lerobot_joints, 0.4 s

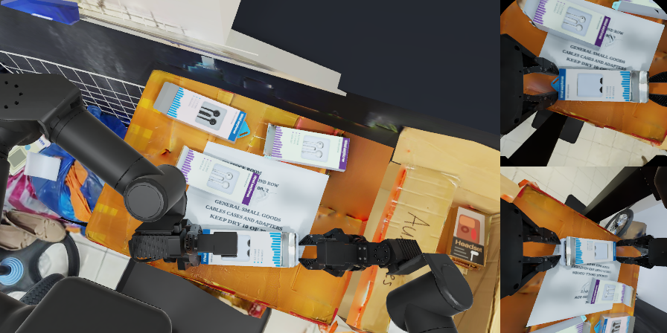R joints -87 -79 109 -110 -25 -7 65, 318 -226 22, -24 52 -82, 91 41 -1, 29. L joints -89 26 -105 -127 143 49 66, 216 1 17, 6 -12 -99, -90 -43 0, 44. Camera 246 -118 1001, 19 9 -98, 44 -90 0
{"right_j1.pos": -86.6, "right_j2.pos": -78.9, "right_j3.pos": 108.9, "right_j4.pos": -109.7, "right_j5.pos": -25.2, "right_j6.pos": -6.7, "right_j7.pos": 64.7, "right_grip.pos": 27, "left_j1.pos": -89.4, "left_j2.pos": 25.6, "left_j3.pos": -104.5, "left_j4.pos": -126.9, "left_j5.pos": 142.9, "left_j6.pos": 49.1, "left_j7.pos": 66.3, "left_grip.pos": 41}

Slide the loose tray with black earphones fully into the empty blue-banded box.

{"right_j1.pos": -86.5, "right_j2.pos": -78.4, "right_j3.pos": 109.2, "right_j4.pos": -116.9, "right_j5.pos": -25.0, "right_j6.pos": 0.0, "right_j7.pos": 61.3, "right_grip.pos": 26, "left_j1.pos": -89.4, "left_j2.pos": 25.6, "left_j3.pos": -104.5, "left_j4.pos": -126.9, "left_j5.pos": 142.9, "left_j6.pos": 49.1, "left_j7.pos": 66.3, "left_grip.pos": 41}
